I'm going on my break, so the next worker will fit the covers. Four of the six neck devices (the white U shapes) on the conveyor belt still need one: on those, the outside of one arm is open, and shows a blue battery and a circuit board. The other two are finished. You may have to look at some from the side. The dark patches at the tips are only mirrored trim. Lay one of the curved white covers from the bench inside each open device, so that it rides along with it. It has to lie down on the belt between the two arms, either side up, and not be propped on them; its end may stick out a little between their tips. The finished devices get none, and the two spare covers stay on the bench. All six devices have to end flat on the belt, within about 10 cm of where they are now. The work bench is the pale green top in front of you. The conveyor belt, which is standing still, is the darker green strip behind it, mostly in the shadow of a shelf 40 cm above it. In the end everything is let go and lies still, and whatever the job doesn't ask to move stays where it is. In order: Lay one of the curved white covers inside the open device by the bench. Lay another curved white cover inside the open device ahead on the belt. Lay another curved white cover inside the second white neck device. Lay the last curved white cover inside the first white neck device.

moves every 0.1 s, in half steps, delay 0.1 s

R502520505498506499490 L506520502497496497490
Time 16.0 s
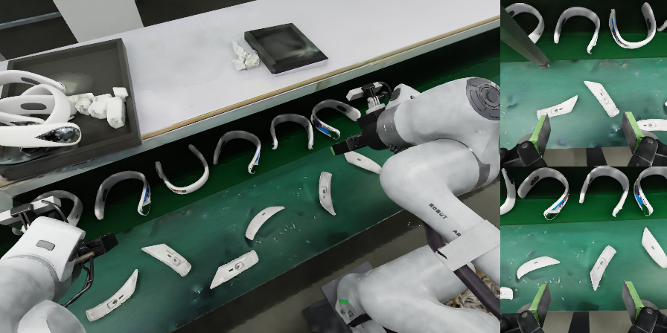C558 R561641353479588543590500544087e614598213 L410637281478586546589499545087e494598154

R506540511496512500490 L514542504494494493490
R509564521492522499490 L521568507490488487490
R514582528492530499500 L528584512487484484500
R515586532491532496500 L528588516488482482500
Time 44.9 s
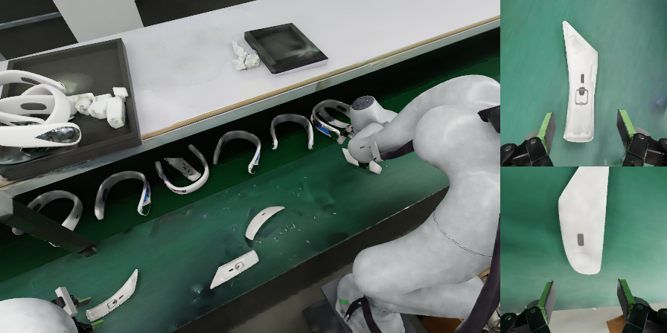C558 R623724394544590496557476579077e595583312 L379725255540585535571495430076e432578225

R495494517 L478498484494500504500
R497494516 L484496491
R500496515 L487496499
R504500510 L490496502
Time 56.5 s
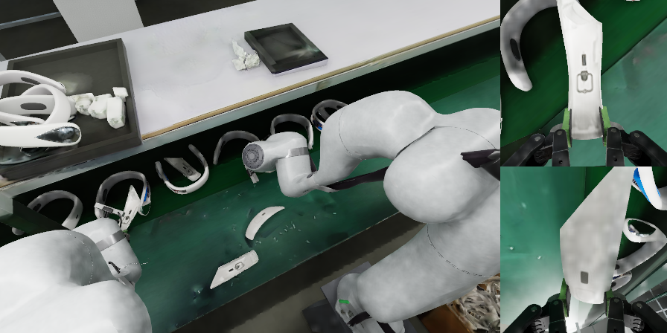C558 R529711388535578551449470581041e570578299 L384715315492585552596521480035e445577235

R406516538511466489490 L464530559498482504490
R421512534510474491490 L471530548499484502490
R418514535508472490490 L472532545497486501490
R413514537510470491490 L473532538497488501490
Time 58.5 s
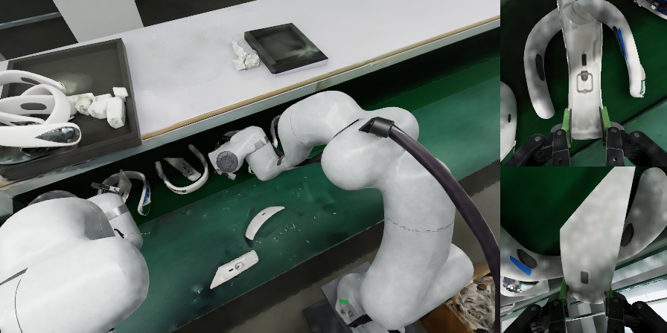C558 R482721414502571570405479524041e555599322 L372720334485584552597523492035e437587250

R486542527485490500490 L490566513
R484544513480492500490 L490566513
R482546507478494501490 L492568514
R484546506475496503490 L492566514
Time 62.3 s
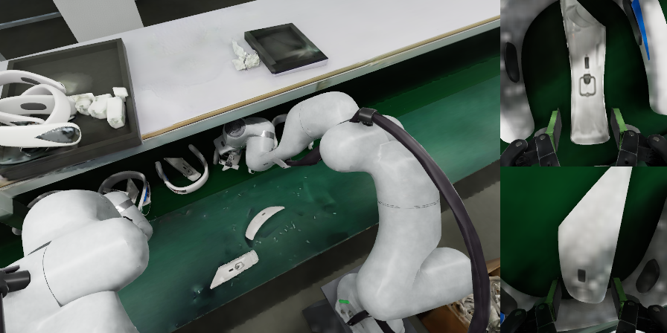C558 R481738420497591542404486524064e560615336 L370739338484586549597522492063e430600262

L504496495
L505498493
L505500493
L502500494
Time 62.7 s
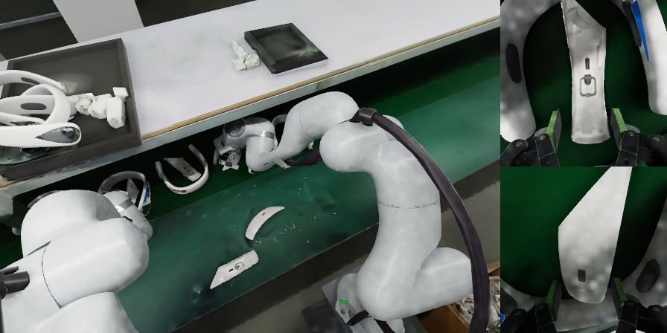C558 R481738420497591542404486524064e560615336 L370738338484585549597522492063e430600261

hold
hold
hold
hold
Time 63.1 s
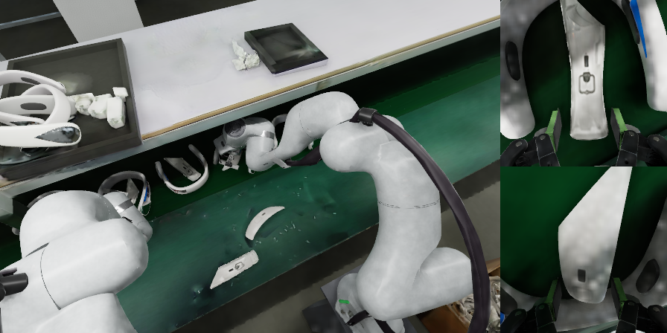C558 R481738420497591542404486524064e560614336 L370738337484586549597522493063e431599261

hold
R501488498508500497500 L501488503
R501480498515500495500 L502474501
R501466498524500495500 L507464494
R503456499534502492500 L513460484498502499500
R497454477533504494500 L523462471494502498500
R493454456530504495500 L532466461492504494500
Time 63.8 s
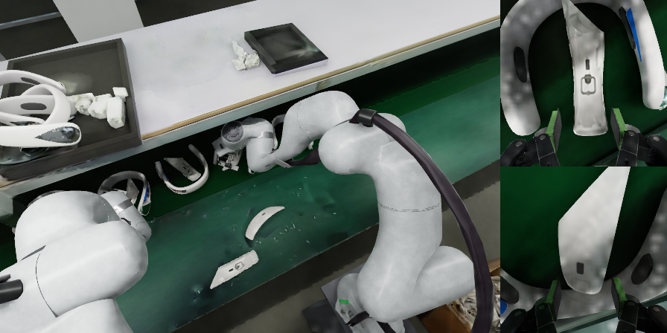C558 R481734420499587549404486522064e558611333 L371734337484585550597523492063e432596259

R490450435529500497513 L536474456492504494500
R490444426531498498513 L536480456492504494500
R493444430530498500512 L533484462492504492500
R510444430525498502500 L533484464494504493514
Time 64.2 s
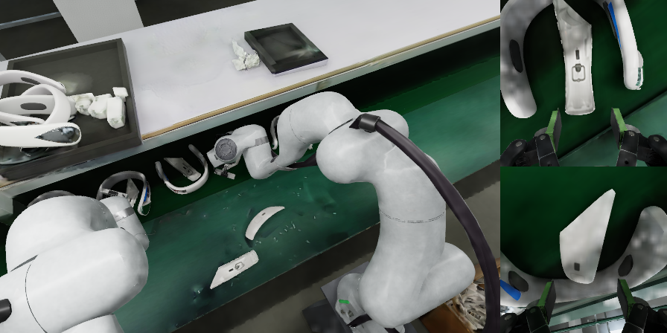C558 R478728411501580559403486520077e554604326 L375730331487587547597521489063e435591254

R525446430523498503500 L531480463494504493514
R537446427520498504500 L530476459494504493513
R549452425513498505500 L529472458494504493500
R555456421508498508500 L528470455494502493500
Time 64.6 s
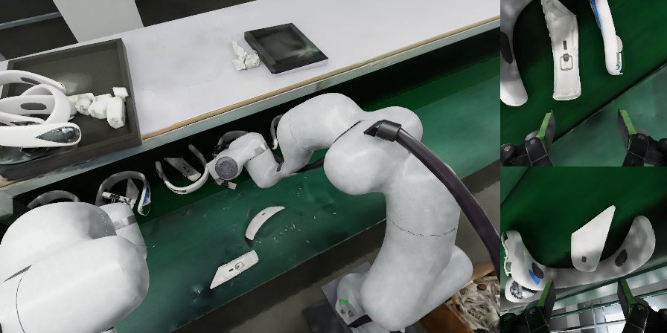C558 R480722400500575566403484518077e555595317 L379728325489589544597519486077e437587250

R559458423503498508500 L528468455494502493500
R541468444503496508500 L522474468496502494500
R541472444500496511500 L520476474
R543474440497496512500 L519476475497502497500
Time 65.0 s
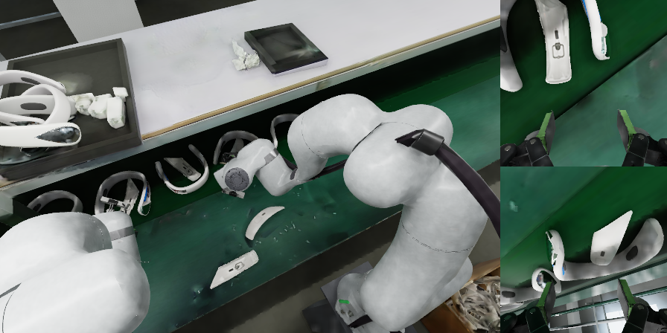C558 R488717389500575566403484518077e559586308 L382724319492590543597516484077e440583245

R548476431495496513500 L518476473495502496500
R537478448495496511500 L514480482
R540474445495496511500 L513480484
R543472440495498511500 L513480486
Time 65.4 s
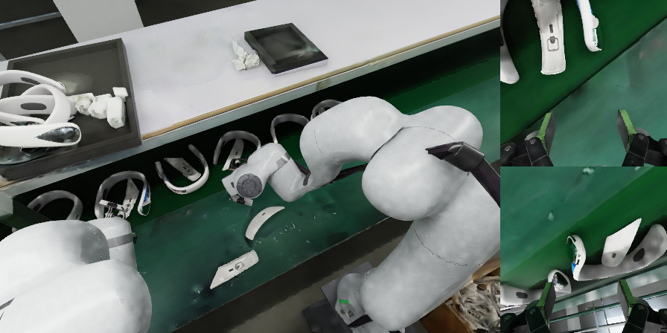C558 R495715380498577564403483517077e563581301 L383722315493591541597515483077e443580241

R548472431493498512500 L513480484497502497500
R553470427493498512500 L513480484
R550468432495498513500 L513478486
R541470444495500511500 L511480489
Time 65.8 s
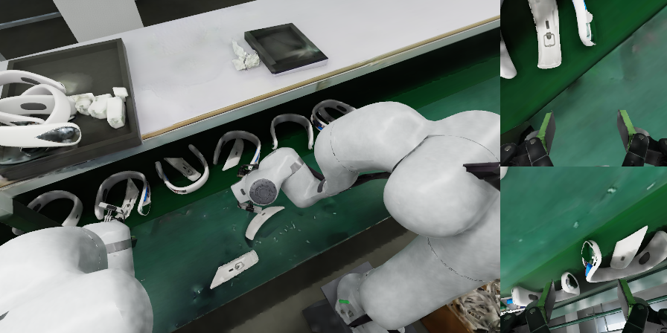C558 R502713371496580560403482517077e568576294 L385720312494591541597514481077e444578238

R533472453497500512500 L510480491497500497500
R523476462497500512500 L509482493
R518480468497500512500 L509484495
R513482475498500510500 L506486496
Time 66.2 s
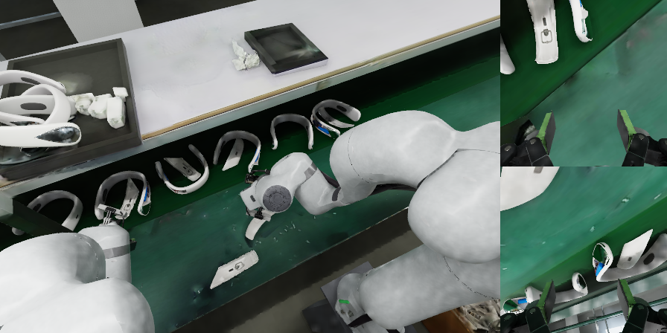C558 R509711363495581559403481517077e572573286 L386719309495592540597513481077e446577235

R509482480498500510500 L507486499
R505482483498500510500 L504488500
R500484489498500510500 L503488503
R500484489498500510500 L503488503499500497500
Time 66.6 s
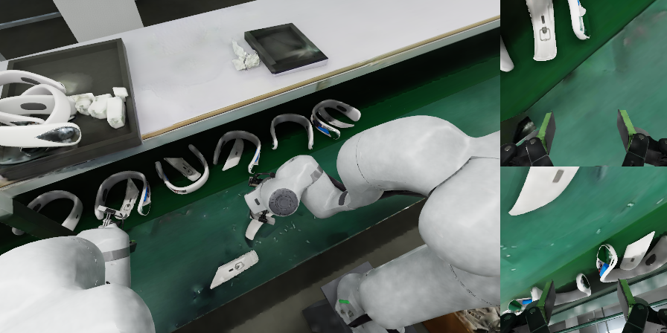C558 R511711360494581558403481517077e574572283 L387718308495592540597513481077e447576234

R498484488498500510500 L503488503
R498484488498500510500 L504486502
R498482490499502508500 L504486502
R496484494499502508500 L503488503
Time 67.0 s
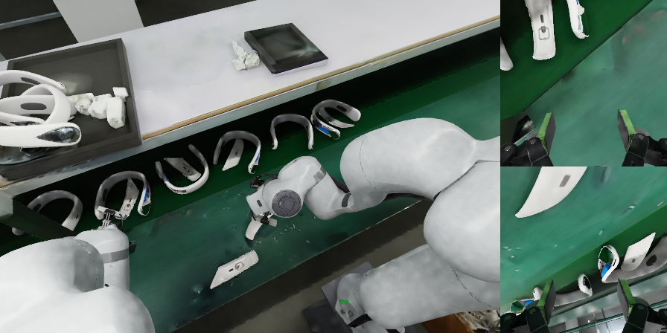C558 R512710359493582557403481517077e575572281 L387718307496592540597513480077e447576233

R493484495499502508500 L502488505
R492486499499500508500 L501490507
R490486498499500508500 L501490509
R489486500499500508500 L501490509
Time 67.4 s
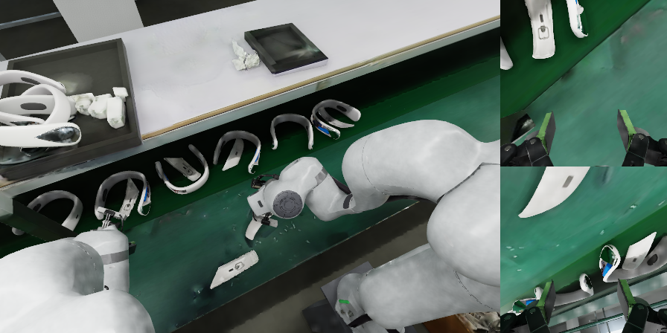C558 R513710358494582557403481517077e576571280 L387717306496592540597513480077e447575232

R489486500499500508500 L501492509
R491486501500500506500 L500494506
R493490501 L498498504
R496494500
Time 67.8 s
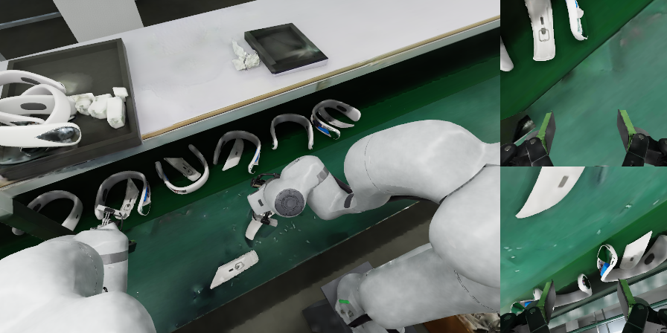C558 R512709358491582557404478517077e576571279 L387716307496592539597512481077e448575232

hold
hold
R501504498
R501504498
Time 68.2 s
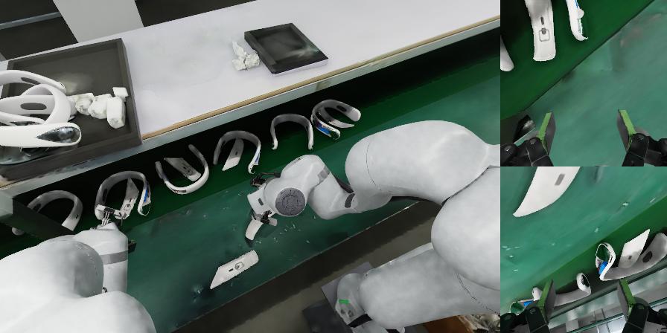C558 R512708358491582557404477517077e577571279 L387716307496592539597512481077e448575232

hold
hold
hold
hold
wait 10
